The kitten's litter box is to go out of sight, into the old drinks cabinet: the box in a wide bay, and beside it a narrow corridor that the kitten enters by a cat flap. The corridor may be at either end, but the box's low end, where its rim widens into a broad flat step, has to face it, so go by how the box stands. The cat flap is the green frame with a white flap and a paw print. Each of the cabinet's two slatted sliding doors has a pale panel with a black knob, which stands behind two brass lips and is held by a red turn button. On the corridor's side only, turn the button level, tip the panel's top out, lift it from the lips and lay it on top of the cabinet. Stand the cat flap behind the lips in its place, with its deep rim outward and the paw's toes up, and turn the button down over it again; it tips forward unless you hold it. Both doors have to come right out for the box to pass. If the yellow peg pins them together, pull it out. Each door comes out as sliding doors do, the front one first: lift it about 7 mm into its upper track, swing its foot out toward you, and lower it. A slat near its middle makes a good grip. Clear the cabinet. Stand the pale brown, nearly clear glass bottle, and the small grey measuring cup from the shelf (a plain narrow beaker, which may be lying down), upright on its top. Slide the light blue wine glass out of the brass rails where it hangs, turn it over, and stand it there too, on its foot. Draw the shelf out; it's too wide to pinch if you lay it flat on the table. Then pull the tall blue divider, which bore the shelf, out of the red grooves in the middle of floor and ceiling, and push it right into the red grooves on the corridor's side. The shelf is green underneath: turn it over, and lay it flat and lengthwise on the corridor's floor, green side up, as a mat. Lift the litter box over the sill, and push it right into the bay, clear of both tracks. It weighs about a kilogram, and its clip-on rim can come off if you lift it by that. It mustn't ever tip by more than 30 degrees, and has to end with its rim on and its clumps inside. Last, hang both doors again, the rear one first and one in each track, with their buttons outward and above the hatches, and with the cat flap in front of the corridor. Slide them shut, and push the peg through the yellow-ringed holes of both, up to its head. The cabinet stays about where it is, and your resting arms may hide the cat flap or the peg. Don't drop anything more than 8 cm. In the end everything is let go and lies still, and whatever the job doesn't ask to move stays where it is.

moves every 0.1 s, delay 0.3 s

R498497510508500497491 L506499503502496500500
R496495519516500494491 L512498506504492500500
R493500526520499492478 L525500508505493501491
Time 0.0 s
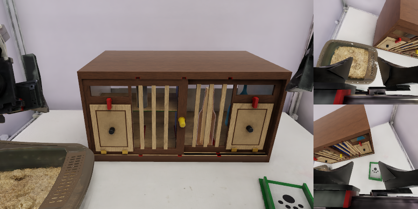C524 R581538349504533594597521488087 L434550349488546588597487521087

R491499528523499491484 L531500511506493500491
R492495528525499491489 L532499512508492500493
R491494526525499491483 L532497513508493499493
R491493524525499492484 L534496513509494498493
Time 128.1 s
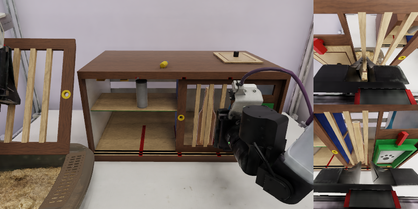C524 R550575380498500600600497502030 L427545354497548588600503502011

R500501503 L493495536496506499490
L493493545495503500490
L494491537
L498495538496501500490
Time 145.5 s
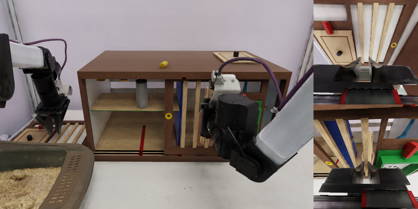C524 R541572388499500600600498501011 L416598408499597525600501500026

R504543486485500495490
R504530484486499495490
R504519482487499495490
R505517483488499495490
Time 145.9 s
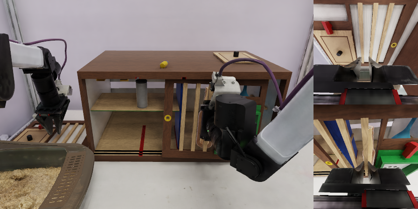C524 R540574387499504600600501501011 L416598408499597525600501500026

R505517485489500495490
R504522488490500495490
R503523490491500496490
R503523490491500496490
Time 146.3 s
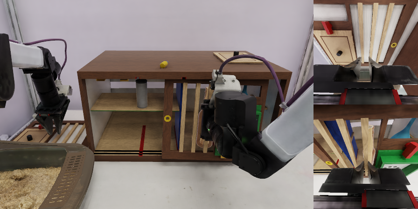C524 R540573385499507600600501501011 L416598408499597525600501500026

R503522490492500496490
R504521491492500496490
R505518492493500496490
R506515494495501496490
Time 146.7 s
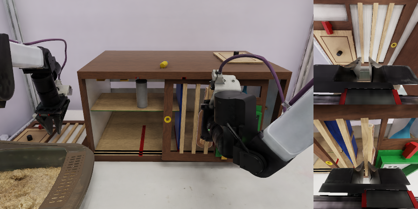C524 R540574384498509600600500502011 L416598408499597525600501500026

R505511496496500497490
R503506498
R502502500
hold
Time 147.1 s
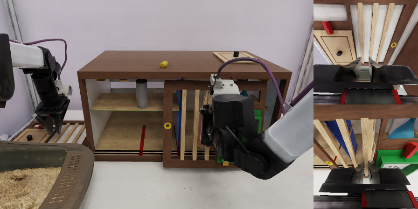C524 R540578383498515599600498502011 L416598408499597525600501500026

R500498501
R500497501
R500498501
R500498501
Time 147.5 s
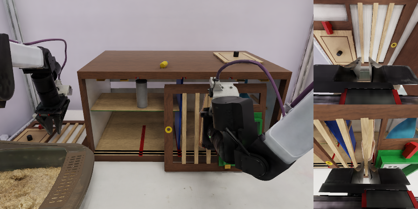C524 R541579382498517599600497502011 L416598408499597525600501500026

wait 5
R502501490499501500490
R505503479496503499490
R506505468494503498490
R505506461492503498490
R510513457488502495490
R517523455482502492490
R519525466483503491490
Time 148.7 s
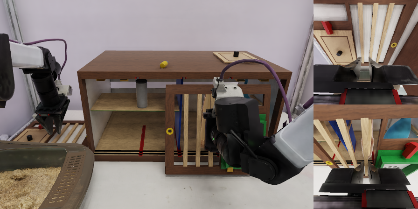C524 R541578377498517598600498503011 L416598408499597525600501500026

R526524466480503491490
R532523464477503491490
R533521463476502491490
R534515461475501493490
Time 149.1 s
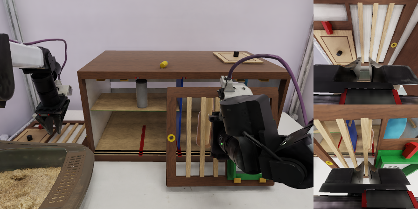C524 R542577366496526597600499505011 L416598408499597525600501500026

R534514459472500493490
R531512463474500493490
R531508464473498495490
R532508464473496496490
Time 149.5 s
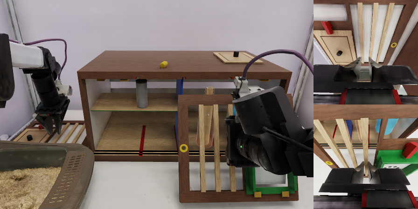C524 R550579356496541591600498505011 L416598408499597525600501500026

R537513468471495496490
R538517471471494496490
R538524477471493495490
R537529480471491495490
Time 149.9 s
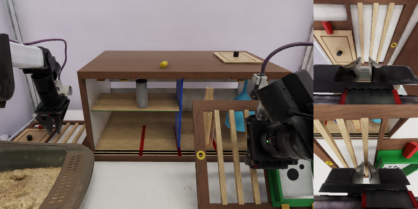C524 R559578349495557582600500506011 L416598408499597525600501500026

R526524483477491496490
R525522485478491497490
R525520486479492498490
R525518489480493498490
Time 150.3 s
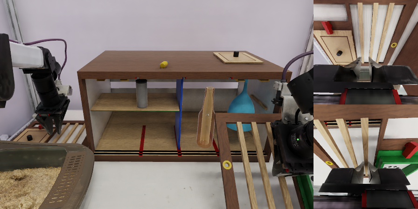C524 R573584344498574567600500503011 L416598408499597525600501500026

R531521488479496498490
R530521488478497498490
R525518489480497499490
R520518490480499499490
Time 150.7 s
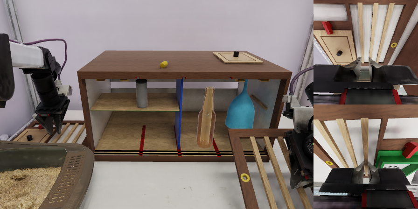C524 R583591342498584554600499504011 L416598408499597525600501500026

R514518491481500500490
R507521492480500501490
R504523492479500501490
R502524492479500501490
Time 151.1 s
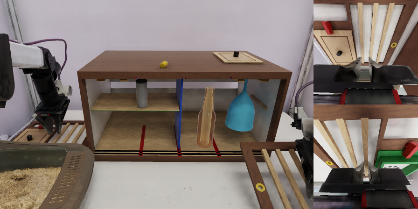C524 R591597341501591541600498503011 L416598408499597525600501500026

R501523493480500500490
R500521493481500500490
R500520492482500500490
R500513490485500499490
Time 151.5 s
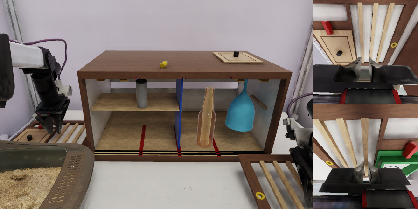C524 R592604341499596526600500503011 L416598408499597525600501500026

R499507488488500500490
R499504488491500500490
R499504487491500500490
R498504487491500500516
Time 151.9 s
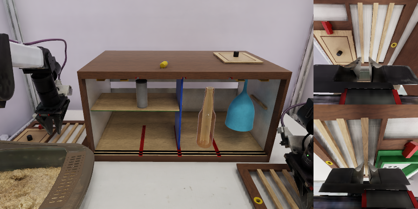C524 R593609342499599517600501503011 L416598408499597525600501500026

R498504487491500500516
R499504487491500500515
R498504486491500500500
R498504485492500500500
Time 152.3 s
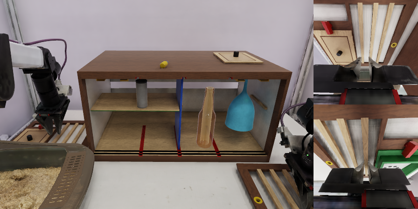C524 R593609343499599517600501503017 L416598408499597525600501500026

R498503486493500500500
R499503487495500501500
R499503488495501501500
R498503489496500501500
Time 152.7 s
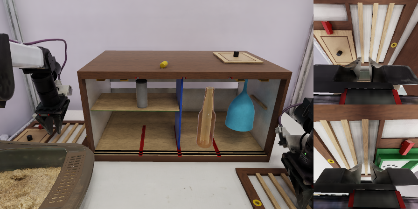C524 R593609343500599514600500504026 L416598408499597525600501500026

R498492487501500501500
R498480484505500502500
R498472485509500501500
R500464497515500501500
